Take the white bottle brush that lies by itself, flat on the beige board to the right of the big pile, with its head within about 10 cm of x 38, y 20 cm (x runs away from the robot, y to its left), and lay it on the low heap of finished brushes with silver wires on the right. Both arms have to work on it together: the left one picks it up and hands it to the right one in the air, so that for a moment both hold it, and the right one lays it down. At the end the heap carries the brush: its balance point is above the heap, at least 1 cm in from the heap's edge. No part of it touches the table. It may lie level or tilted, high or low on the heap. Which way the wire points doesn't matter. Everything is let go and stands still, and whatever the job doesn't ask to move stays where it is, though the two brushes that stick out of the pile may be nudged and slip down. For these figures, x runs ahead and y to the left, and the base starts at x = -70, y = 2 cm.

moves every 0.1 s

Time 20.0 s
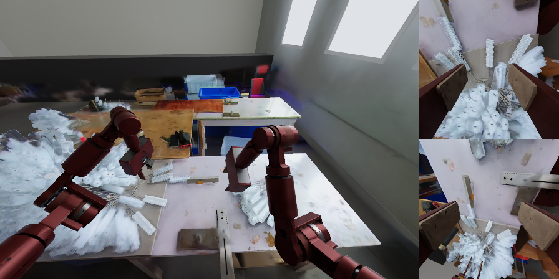C537 R517624335477594524504526403070e552610275 L428631349501600500481500402049e392595298 E500538

L491585511e501545477
L483604504500501500500e501553469
L480599495500502502500e501548467
L484568491499502503500e501531476
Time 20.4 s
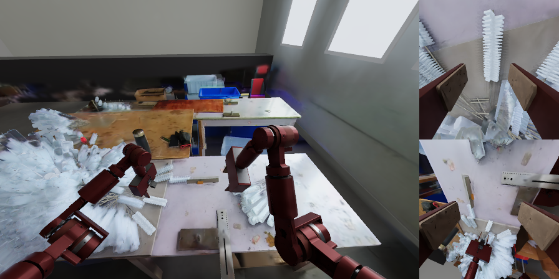C537 R517624335477594524504526403070e552610275 L421671350500600499480499402049e392613287 E500538

L494527494e501512490
L499504499
L500500500
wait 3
L499505500
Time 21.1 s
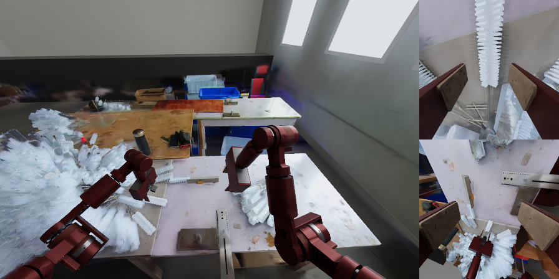C537 R517624335477594524504526403070e552610275 L420675349499600499479499402049e393615285 E500538

L499509500
L499509500
L499509500
L499508500
